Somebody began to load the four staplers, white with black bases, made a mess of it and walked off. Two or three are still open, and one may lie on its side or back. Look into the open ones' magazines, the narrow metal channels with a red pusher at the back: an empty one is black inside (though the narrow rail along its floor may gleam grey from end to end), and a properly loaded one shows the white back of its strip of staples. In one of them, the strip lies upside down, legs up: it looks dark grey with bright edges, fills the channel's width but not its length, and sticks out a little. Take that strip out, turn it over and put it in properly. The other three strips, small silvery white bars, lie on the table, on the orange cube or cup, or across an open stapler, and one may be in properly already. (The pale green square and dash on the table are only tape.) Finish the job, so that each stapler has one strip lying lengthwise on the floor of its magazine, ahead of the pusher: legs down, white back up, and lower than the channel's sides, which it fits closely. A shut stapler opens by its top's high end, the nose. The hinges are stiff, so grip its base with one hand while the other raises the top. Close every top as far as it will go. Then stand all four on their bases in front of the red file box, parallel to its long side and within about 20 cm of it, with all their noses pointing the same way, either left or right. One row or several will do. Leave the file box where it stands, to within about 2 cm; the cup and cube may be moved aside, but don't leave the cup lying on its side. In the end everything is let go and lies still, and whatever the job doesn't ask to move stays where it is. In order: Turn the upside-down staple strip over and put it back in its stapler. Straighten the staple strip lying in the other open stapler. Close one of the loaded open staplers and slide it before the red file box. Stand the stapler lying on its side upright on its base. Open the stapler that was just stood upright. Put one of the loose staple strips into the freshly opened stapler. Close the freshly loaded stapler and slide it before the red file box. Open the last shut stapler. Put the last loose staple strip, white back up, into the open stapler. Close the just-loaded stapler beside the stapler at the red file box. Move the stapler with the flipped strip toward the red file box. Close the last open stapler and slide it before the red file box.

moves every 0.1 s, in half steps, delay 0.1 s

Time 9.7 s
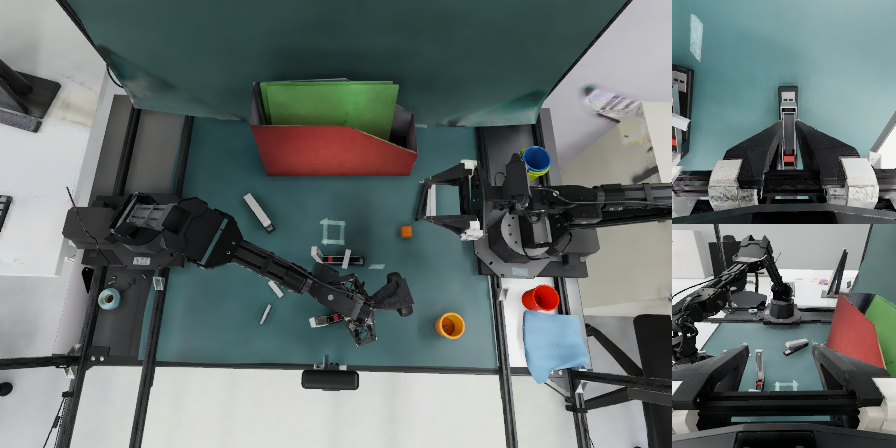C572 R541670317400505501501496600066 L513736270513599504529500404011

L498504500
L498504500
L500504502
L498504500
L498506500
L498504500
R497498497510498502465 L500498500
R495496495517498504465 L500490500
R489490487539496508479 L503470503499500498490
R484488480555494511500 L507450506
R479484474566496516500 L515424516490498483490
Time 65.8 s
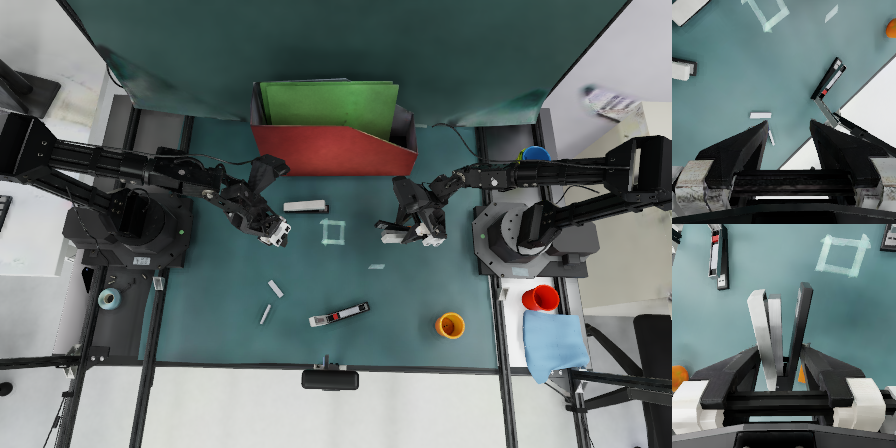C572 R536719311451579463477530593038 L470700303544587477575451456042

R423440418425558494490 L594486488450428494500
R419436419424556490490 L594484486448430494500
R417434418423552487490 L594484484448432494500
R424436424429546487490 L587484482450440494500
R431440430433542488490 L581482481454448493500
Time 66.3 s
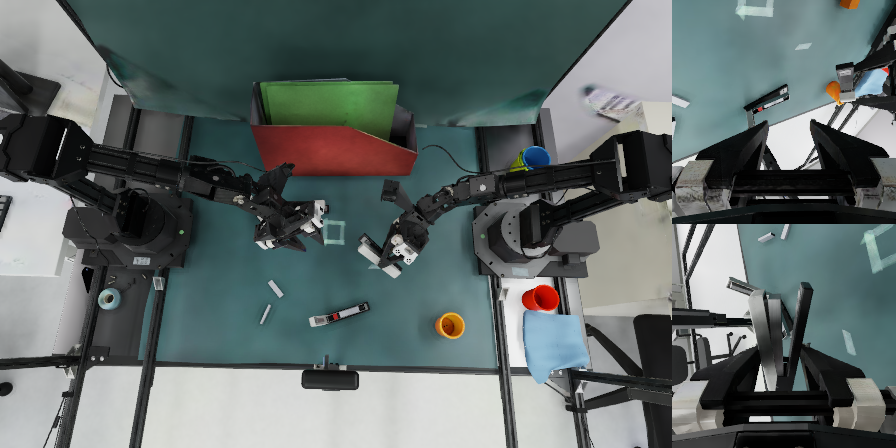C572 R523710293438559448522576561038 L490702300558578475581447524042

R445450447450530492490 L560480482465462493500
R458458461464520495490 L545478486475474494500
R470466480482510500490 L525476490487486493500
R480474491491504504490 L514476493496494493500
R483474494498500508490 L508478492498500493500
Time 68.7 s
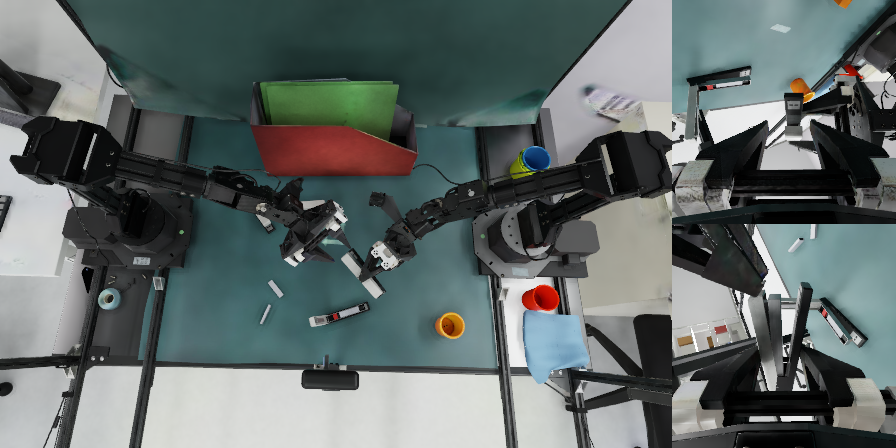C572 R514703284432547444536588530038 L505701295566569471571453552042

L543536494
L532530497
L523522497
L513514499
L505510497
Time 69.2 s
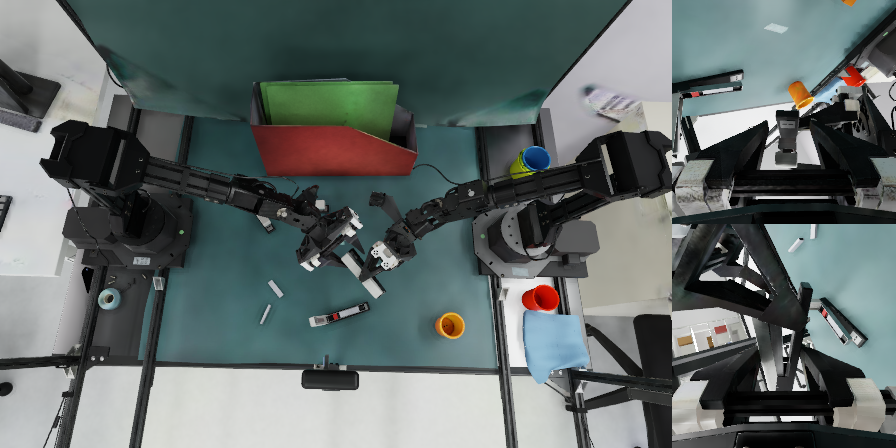C572 R514703284432547444536588530038 L511706294567569470571454553042

L502506499
L502506500
L500508498
L500506498
L500504498
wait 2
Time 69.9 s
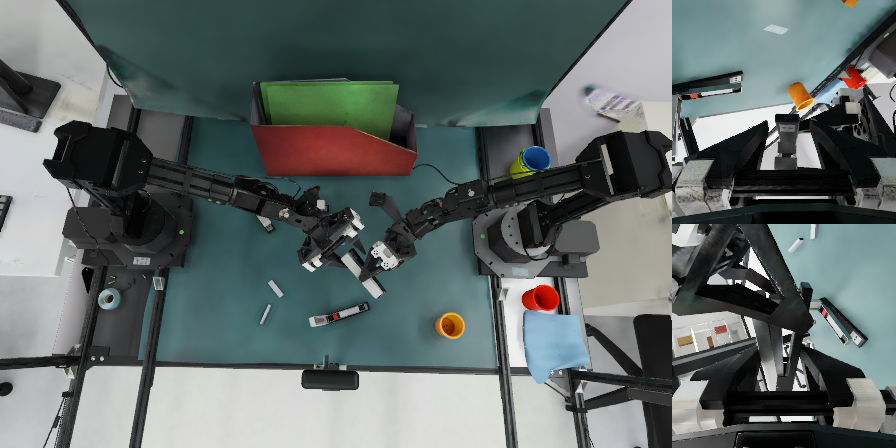C572 R514703284432547444536588530038 L511707294566569470571454553042

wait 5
L500500500500500500460
L500500500498500500460
L500502500500500500472
L500500502500500500479
L500502502500500500479
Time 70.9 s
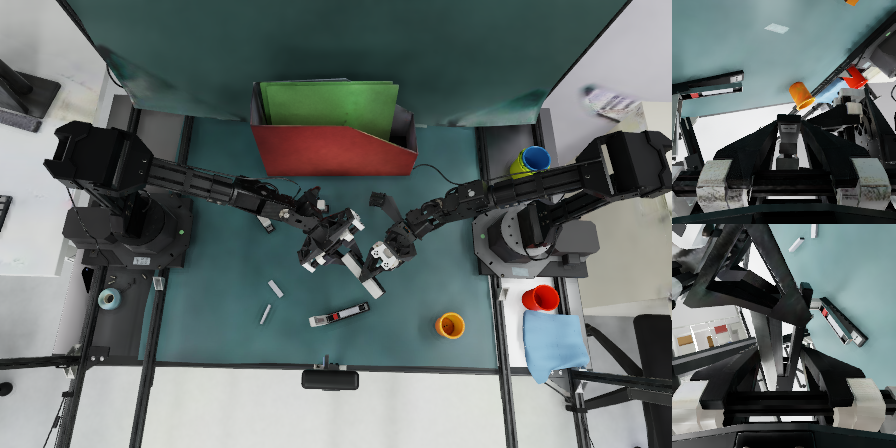C572 R514702284432547444536588530038 L511707293566569470571454553022

L500502502500500500479
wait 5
R500500502500500500525
R500500500500500500525
R500500500500500500521
hold
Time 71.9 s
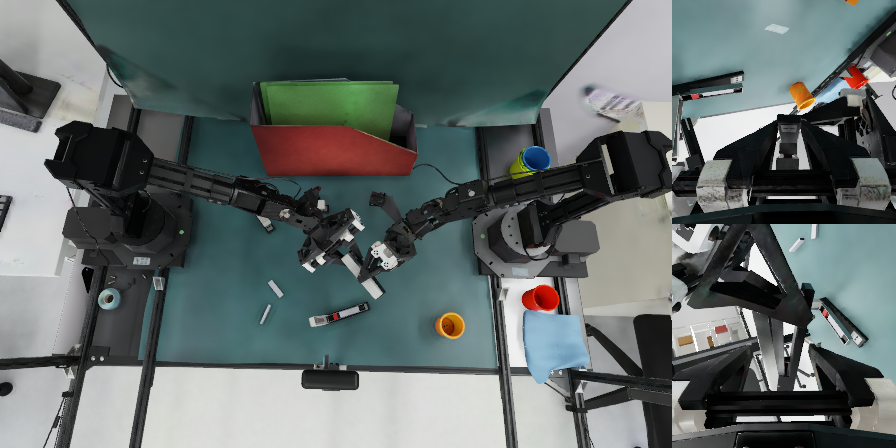C572 R514702284432547444536588530061 L512707293566569470572454552022

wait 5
R502502500
R504500501
R513494507
R521488515
R537482527500498498500 L489516503494494509490
R549484535 L479534509488486516490
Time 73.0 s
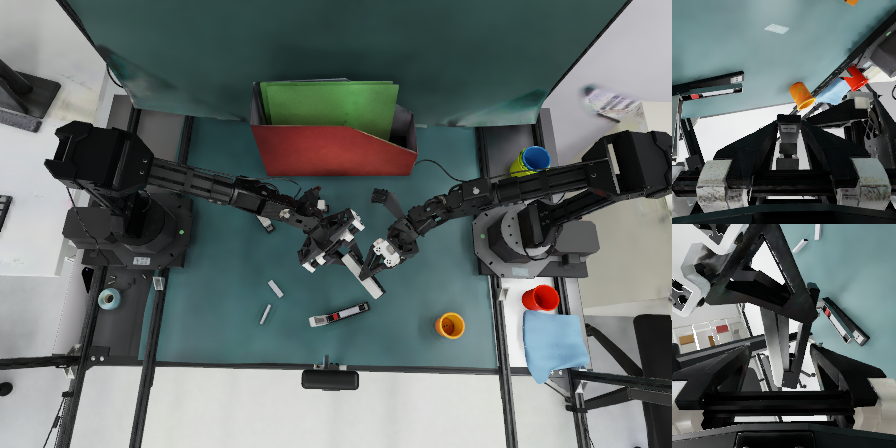C572 R516699286431546444535589530061 L511708293566569470572455554022

R562486540513488497500 L458570521480474532490
R571492540525480498500 L443598531475462545490
R581502540542468496500 L437618538473456551490
R587508540553460494500 L435624538475456552490
R588510544566454489500 L450608529482468541490
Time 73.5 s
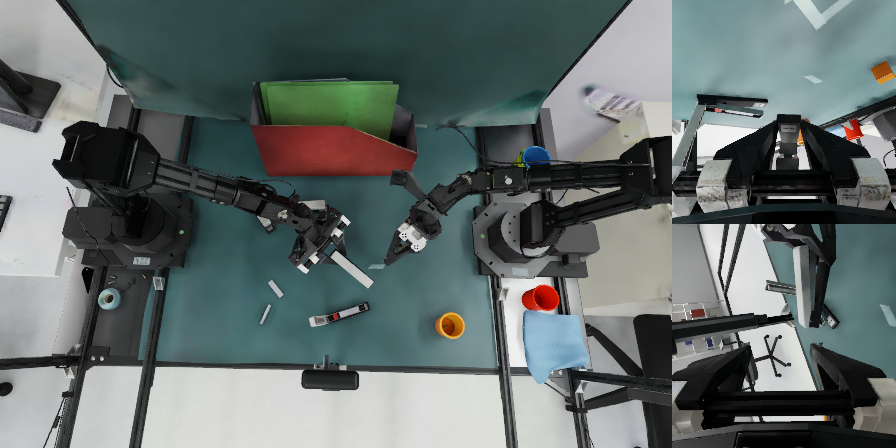C572 R529695294440556443529582550061 L502723298553580472563485576022

R586506546573452487500 L464592520487478528490
R583504547582450485500 L479562511492488515490
R583502547585448481500 L488542505496494507490
R576500543584450483500 L495524505
R568500541580454484500 L493516502
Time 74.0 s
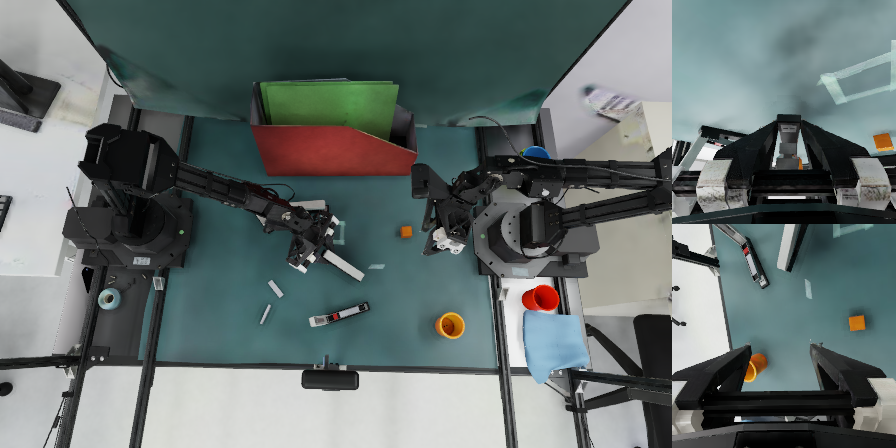C572 R550696304468591472504531595061 L497738301544585472554499584022

R547500534562466488500 L493510504
R531500524545476492500 L495508505
R513500515523488497500 L495508505
R502502507511496498500 L495508505
R497504503 L495506503
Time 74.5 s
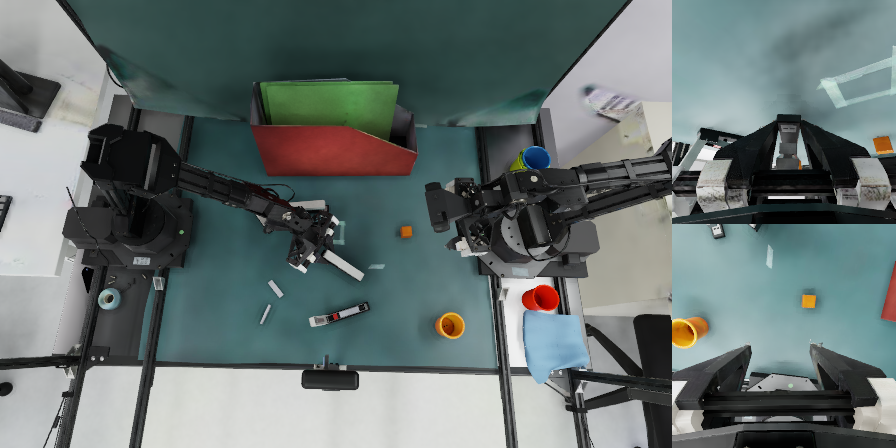C572 R557695309475597496487501599061 L497738301544585472554500584022

R496504501 L496504501
R496504499 L496502499
R494504499
R497502497
R496502499
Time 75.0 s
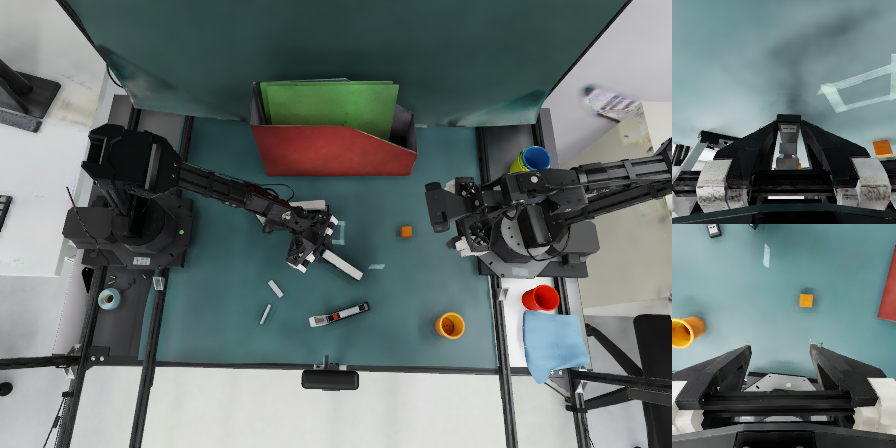C572 R557695309476597497487500599061 L496739301543586472554500584022

hold
hold
hold
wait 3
L500504500
L500504500
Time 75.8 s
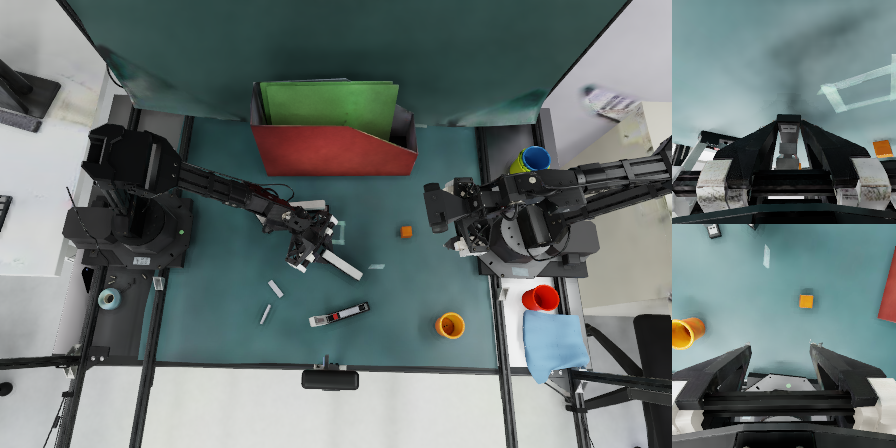C572 R557695309476597497487500599061 L496739301543586472554500584022

L500508500
L500508500
L500510500
L500508500
L500508500
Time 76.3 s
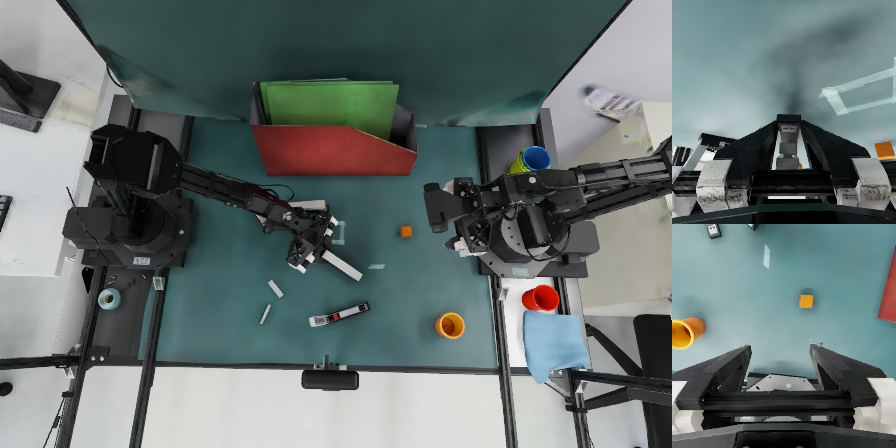C572 R557695309476597497487500599061 L496740301543586472554500584022

L500508500
L500510500
L500510500
L502508500
L500508500
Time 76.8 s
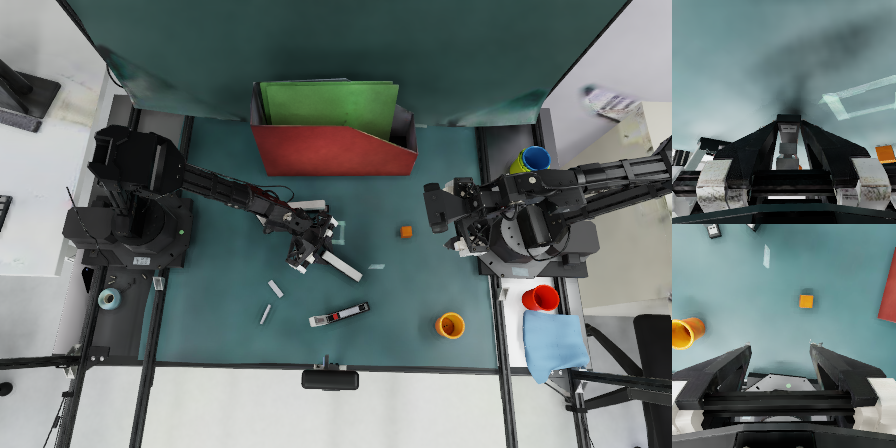C572 R557695309476597497487500599061 L496742301543586472554500584022

L500508500
L500508500
L500510500
L498510500
L498512500
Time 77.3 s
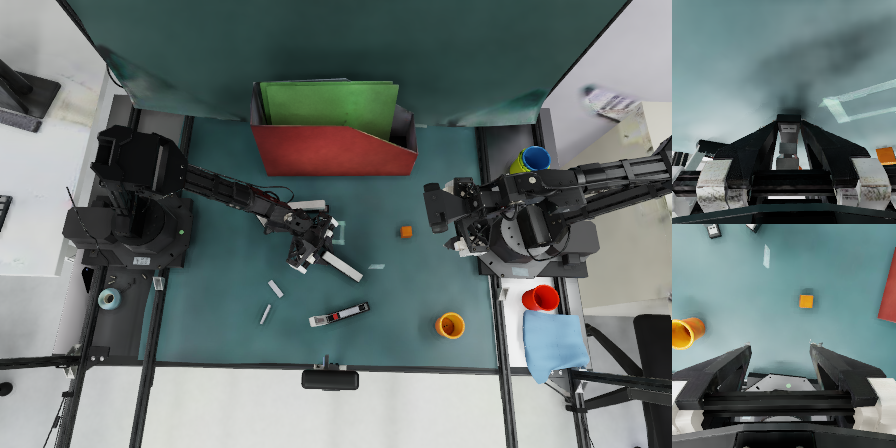C572 R557695309476597497487500599061 L496743301544585472554500584022

L498512500
L498514501
L498514501
L500500500500500500490
hold
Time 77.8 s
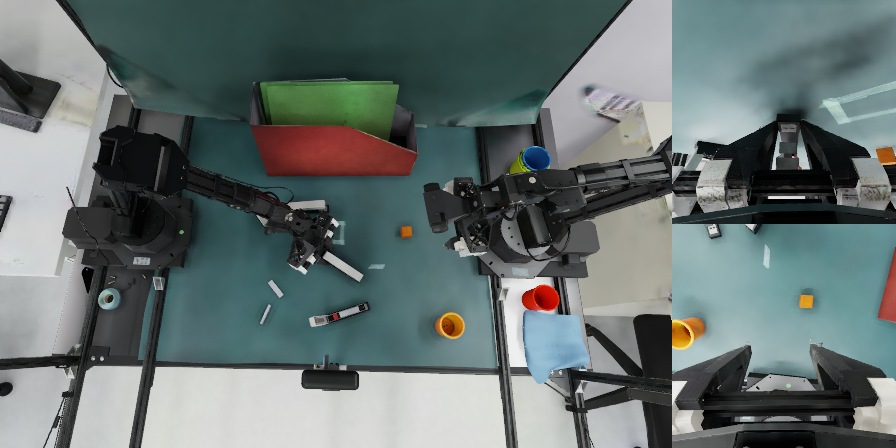C572 R557695309476597497487500599061 L497743301544585472554499584022

hold
L500500500
L500498498
L500496498
L502496499
hold
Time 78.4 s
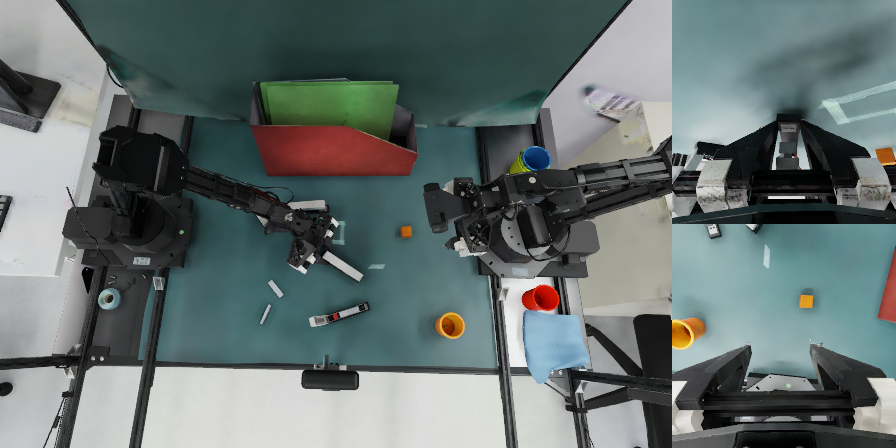C572 R557695309476597497487500599061 L496743301544585472554499584022

L501498496
R492506498502488499480 L503498497
R484510496507478498480 L503496497
R466518494514454493489 L502498499
R451524490521436491500 L501498496
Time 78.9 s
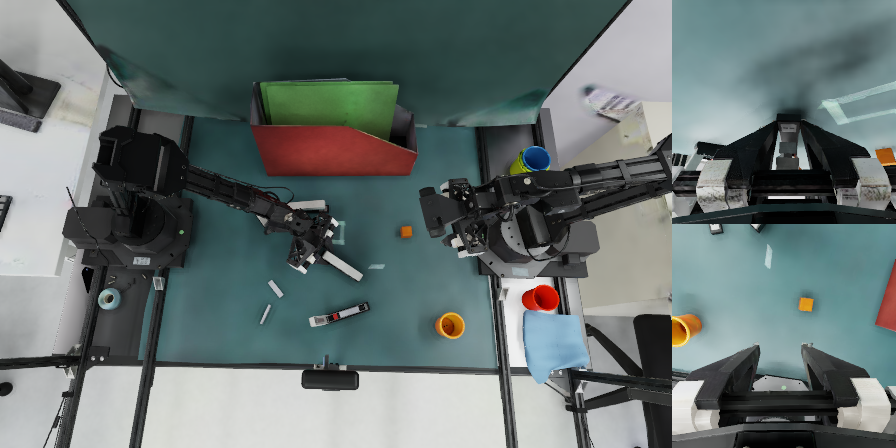C572 R554697308478598498474496596042 L496743301544585472554499584022

R437532489525420490500 L502496499
R432534485525412490500 L502496500
R429536487525410492500 L502496499
R427536486522410493500
R427536486522410493500 L502496499
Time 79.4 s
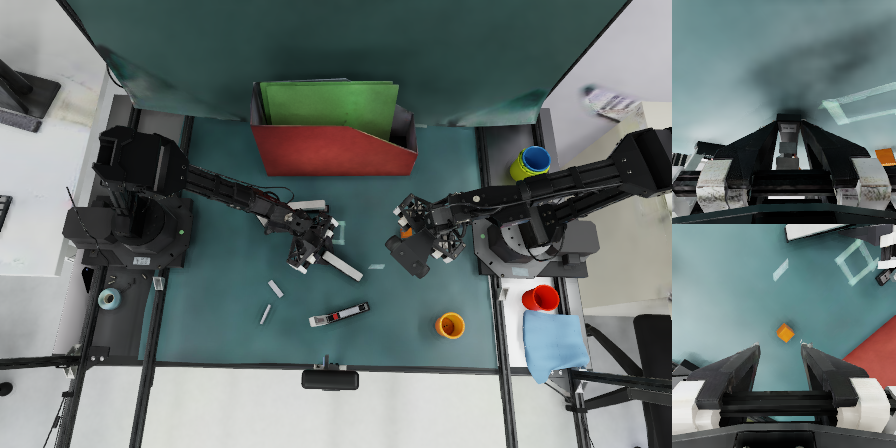C572 R541704306486599504423486562042 L496743301544586472554500584022

R428536484522410495500 L502496499
R428534484520408495500 L504496499
R430532485520410495500 L504496501
R430532485519410496500
R428532484519410496500
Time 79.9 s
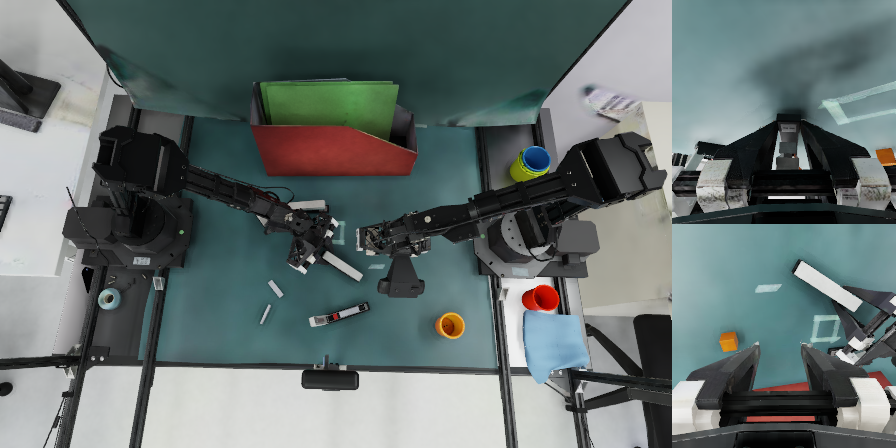C572 R523714303486598511402487484042 L496743301544586472554499584022

R428530484521410497500
R429530487521412497500
R433528486519418496500
R439524487519424498500
R453514489515442499500
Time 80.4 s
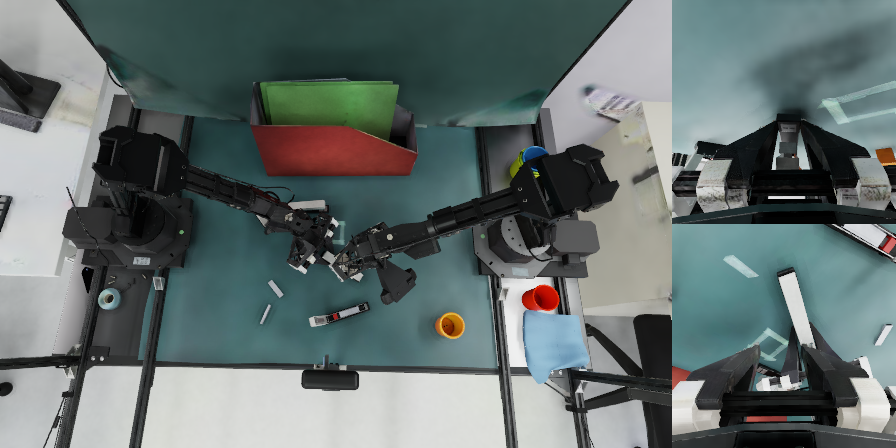C572 R507723300481597514434498425042 L496743301544585472554499584022

R469506492510458500500
R485496494506478501500
R494488499501492502500
R500488498
R501486496
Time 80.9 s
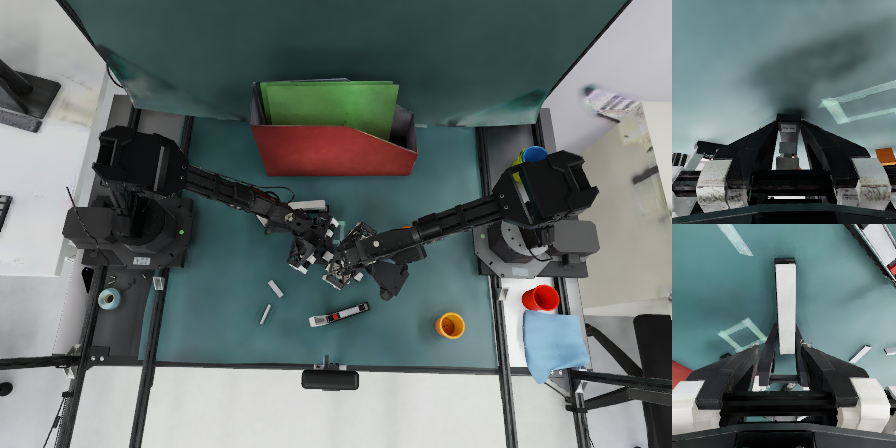C572 R503725299479597515448502415042 L496743301544585472554499584022

R502488499
R502488499
R502488499
R502490499
R502488500
R502492500
R502496500
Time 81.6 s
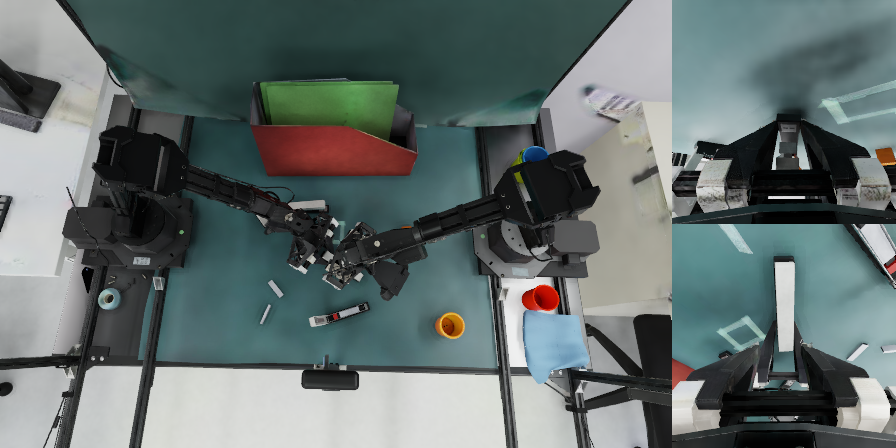C572 R503724299478596515449501414042 L496743301544585472554499584022

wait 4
R500510500
R496518501
R491536502
R488554505
R488560507
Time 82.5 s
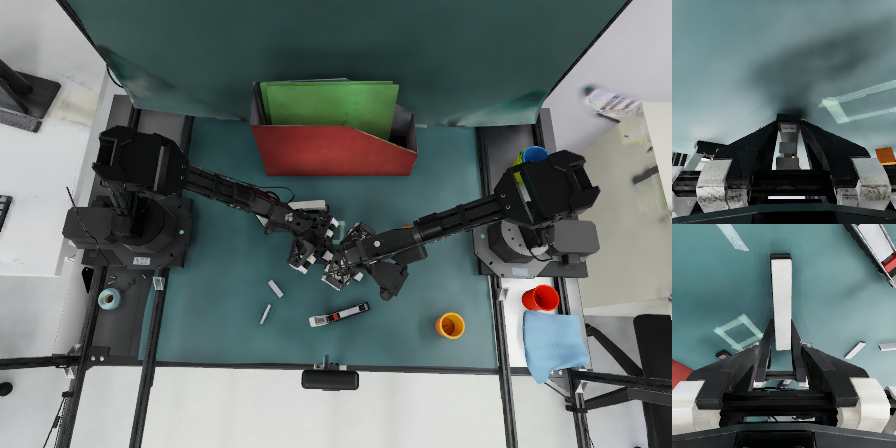C572 R502726299476596514449500414042 L497743301544585472554499584022

R489556510
R495546513
R497538514501506496500
R499528512501506496500
R502522511
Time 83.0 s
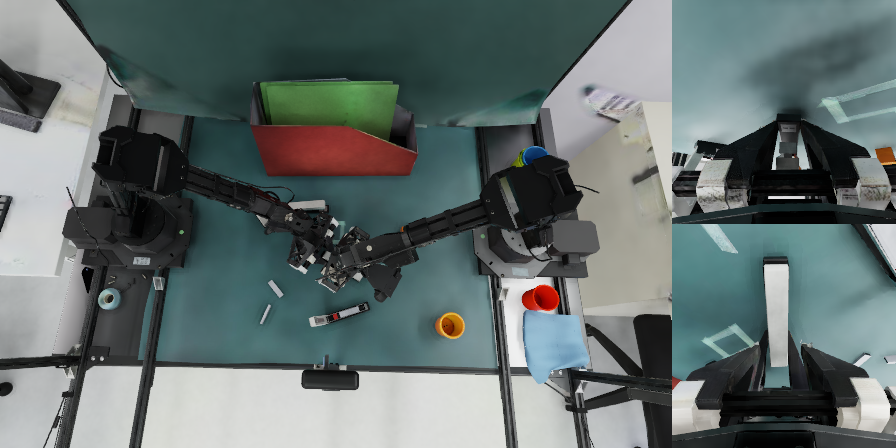C572 R500733299477596514450501414042 L497743301544585472554499584022

R500516510
R500516508
R502516509
R502516509
R500510508
R499506504
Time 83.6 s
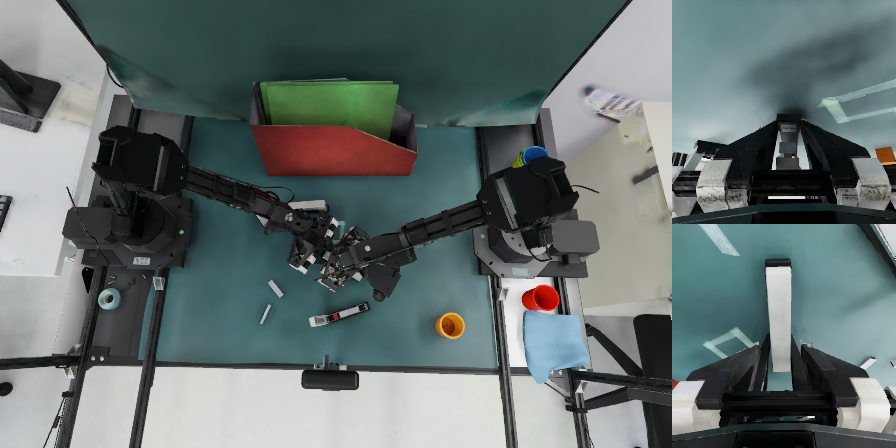C572 R500734300478596515449501414042 L497743301544585472554499584022

hold
hold
hold
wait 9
R500500500500500502460
R500500500500500500460
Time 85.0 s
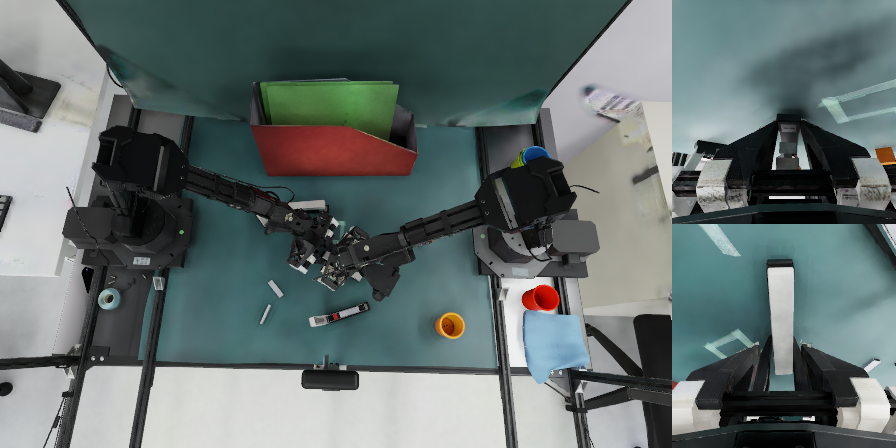C572 R500735300478596515448502415034 L497743301544585472554499584022

R500500500500500500473
R501500502500500500480
R501500502500500500480
R501500502500500500480
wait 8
R504492499501500502490
R507484498
R516466492506500508490
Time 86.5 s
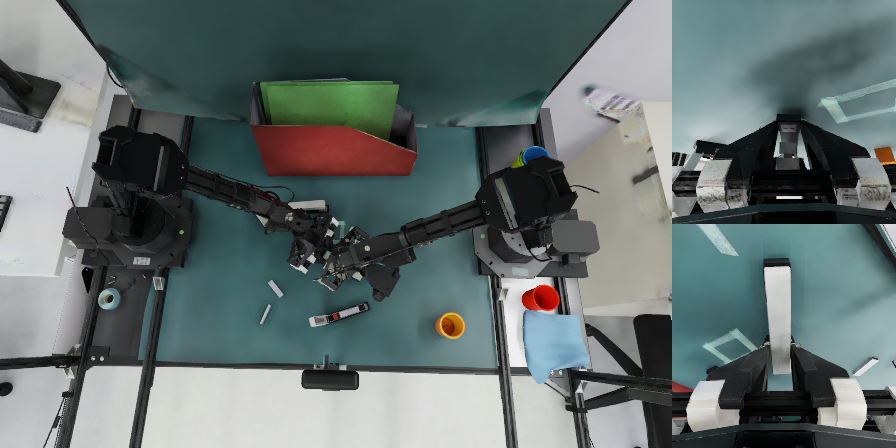C572 R500735300477596515448501414020 L497743301544585472554499584022

R524452485507500512490
R534444477509502514490 L492506498
R542446469509502514490 L488514497
R553456461509500514490 L486518499
R559468459511500515490 L486518499
